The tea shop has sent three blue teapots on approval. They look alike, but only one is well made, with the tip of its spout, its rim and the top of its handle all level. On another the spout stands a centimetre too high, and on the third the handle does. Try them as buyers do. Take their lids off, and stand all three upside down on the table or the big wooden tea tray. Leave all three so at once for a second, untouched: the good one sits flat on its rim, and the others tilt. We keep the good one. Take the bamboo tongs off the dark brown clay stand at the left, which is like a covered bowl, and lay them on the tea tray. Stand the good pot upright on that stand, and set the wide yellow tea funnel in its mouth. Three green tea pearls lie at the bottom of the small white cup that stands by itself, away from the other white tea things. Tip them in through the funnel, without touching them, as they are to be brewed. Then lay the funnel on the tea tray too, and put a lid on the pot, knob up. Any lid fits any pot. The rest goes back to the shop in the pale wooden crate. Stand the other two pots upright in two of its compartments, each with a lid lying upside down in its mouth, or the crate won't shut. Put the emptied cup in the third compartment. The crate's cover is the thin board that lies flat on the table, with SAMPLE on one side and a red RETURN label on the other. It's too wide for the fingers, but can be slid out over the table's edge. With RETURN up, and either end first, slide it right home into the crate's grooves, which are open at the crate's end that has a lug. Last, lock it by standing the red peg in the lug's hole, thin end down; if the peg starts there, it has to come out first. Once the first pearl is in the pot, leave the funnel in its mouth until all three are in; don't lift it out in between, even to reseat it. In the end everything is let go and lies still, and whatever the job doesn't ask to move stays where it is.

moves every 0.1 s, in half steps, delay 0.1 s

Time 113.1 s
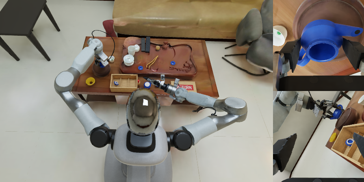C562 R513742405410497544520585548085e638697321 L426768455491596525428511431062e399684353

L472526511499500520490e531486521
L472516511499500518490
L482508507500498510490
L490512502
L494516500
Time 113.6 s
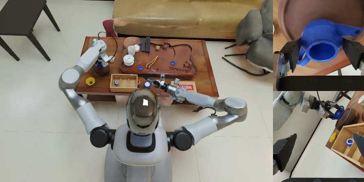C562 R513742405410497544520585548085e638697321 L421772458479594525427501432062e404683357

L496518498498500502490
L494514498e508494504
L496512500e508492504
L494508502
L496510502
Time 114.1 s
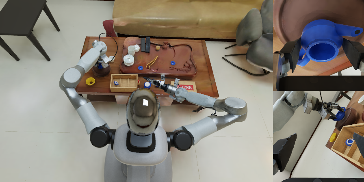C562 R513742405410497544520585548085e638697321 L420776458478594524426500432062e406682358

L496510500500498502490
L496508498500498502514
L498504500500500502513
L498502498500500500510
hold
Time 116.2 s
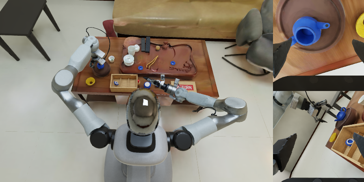C562 R513742405410497544520585548085e638697321 L417763448490598517447509416091e399676349

L468504467497470478500
L467504470497468478500
L472506467497470476500e468502465
L473510469497468476500e470502465
L464512468497468478500
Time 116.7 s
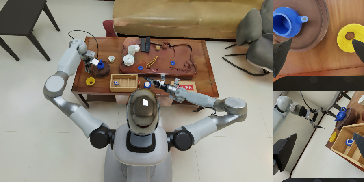C562 R513742405410497544520585548085e638697321 L410764439507599513475514404091e389679341

L468516467497470478500
L471516469495470478500
L473518471495470478500
L469520471497468478500
L471524471497468476500e472518459
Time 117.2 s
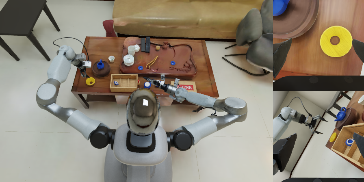C562 R513742405410497544520585548085e638697321 L402768431524596514506513401091e381684331

L475524471495470476500e476518461
L481516483497482488500
L485516487498484490500
L491518486497482486500
L485520485497480486500
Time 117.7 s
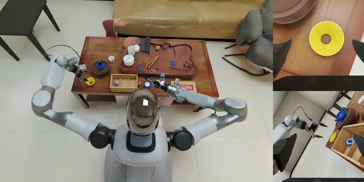C562 R513742405410497544520585548085e638697321 L396774425537591518531506405091e375689323

L492512490500488492500
L498512496500492494500
L500512496500492492500e498500494
L498514496498490494500
L496512496498492496500
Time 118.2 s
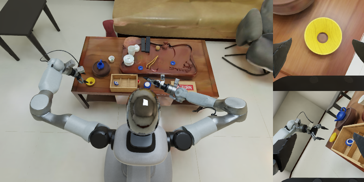C562 R513742405410497544520585548085e638697321 L395777424541589521540503408091e373692319

L500510496500494494500
L498512496500492494500
L498512496498492494500
L500508498498494496500
L496504500
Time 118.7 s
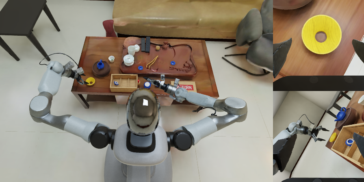C562 R513742405410497544520585548085e638697321 L395779422544587522546500411091e372693318

hold
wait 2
L508514504502500500500
L514526505
L520530499
L516522501502502500500
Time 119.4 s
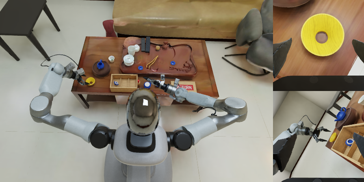C562 R513742405410497544520585548085e638697321 L396783423544587524547500412091e372694318

L514518503
L512514503
L510512504
L510508504
L508508502
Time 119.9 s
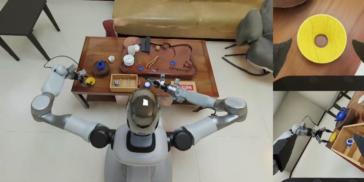C562 R513742405410497544520585548085e638697321 L398787424544587524547501412091e372695319

L508508504
L508508504
L506506504
L504502502500500500494
L502500502500500500494
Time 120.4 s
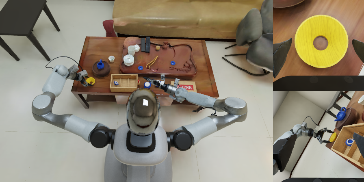C562 R513742405410497544520585548085e638697321 L399789424544587524547501412091e373695320

L502498502502502500488
L502498502502502500488
L500500500500500500488
L500500500500500500488
L500500500500500500494
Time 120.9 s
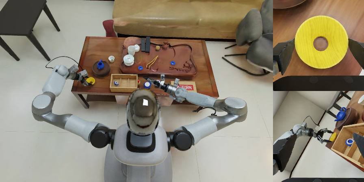C562 R513742405410497544520585548085e638697321 L400789424544586524546501411079e373695320

L500500500500500500494
L500500500500500500494
L500500500500500500504
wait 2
L500476500
L500452500
L516426507502494500500
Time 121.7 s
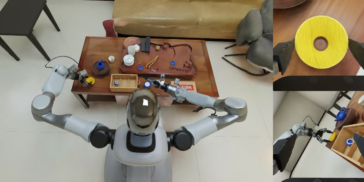C562 R513742405410497544520585548085e638697321 L399785424544587524547500412079e372694319

L529418511502486500500
L549414516502486500500
L557416517500486500500
L567422525500486498500
L570430533502486500500
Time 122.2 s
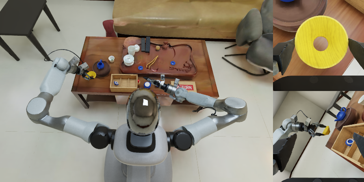C562 R513742405410497544520585548085e638697321 L408767428541587529559500419079e372690315

L552458532502490500500
L531480527502494500500
L513496521e517470521
L511494520500496500500e519464519
L503494516
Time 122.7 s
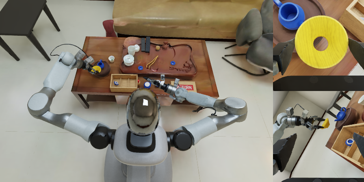C562 R513742405410497544520585548085e638697321 L418758435539586533565500424079e375684320

L500498510500498502500
L502498510
L504498510498498500500e515472511
L505496512500496500500e519466511
L500496510
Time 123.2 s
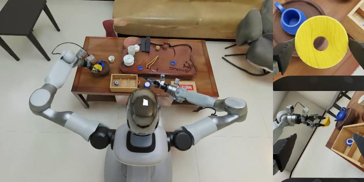C562 R513742405410497544520585548085e638697321 L419758437538586533566500425079e378680322

L500500504
hold
Le508486504
Le508486504
hold
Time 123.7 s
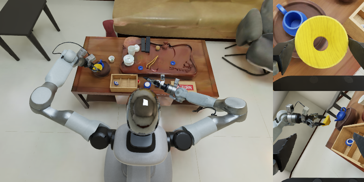C562 R513742405410497544520585548085e638697321 L420758438538586534567500426079e380677324

hold
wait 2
L501500520
L502500538
L500502552
L499502560e545482560
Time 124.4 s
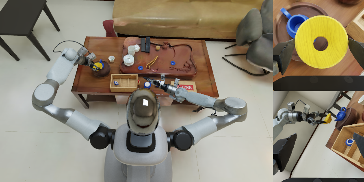C562 R513742405410497544520585548085e638697321 L420758444537586534567500425079e384675330

L497506558e547484560
L492510550
L492512536498496502500
L497512528
L501512522
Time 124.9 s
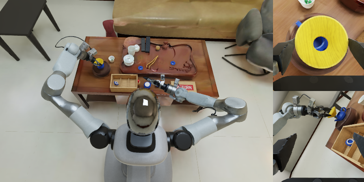C562 R513742405410497544520585548085e638697321 L420760455537587534567501426079e392674340

L499514516
L501510514e517496517
L503508512e517492513
L498512504
L496512498
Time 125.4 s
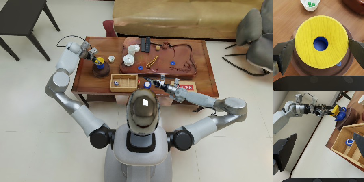C562 R513742405410497544520585548085e638697321 L420762459537586534567501426079e396674345

L498514498
L500514498
L500514498
L500512496500500500514
L500512494498500500513e506494502
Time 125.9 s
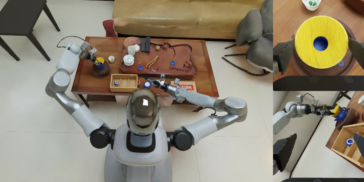C562 R513742405410497544520585548085e638697321 L420763460537586535568501426080e396675345

L502510494498500500510e506494504
hold
hold
L502502496
hold
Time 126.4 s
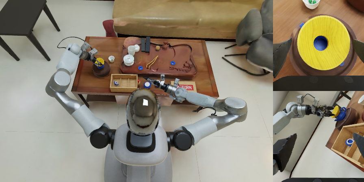C562 R513742405410497544520585548085e638697321 L420765459536587535568501426091e396674345

hold
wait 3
L500498500510500504500
L500496500520500505500
L508498492522502505500
L510500490522502505500
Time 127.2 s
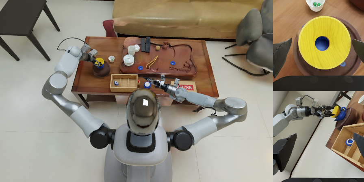C562 R513742405410497544520585548085e638697321 L419764460533584544568510428091e392673341

L512500491512504503494
L510502492502502500494
L504498500500502500488
L502500500500500500488
L500500502500500500488
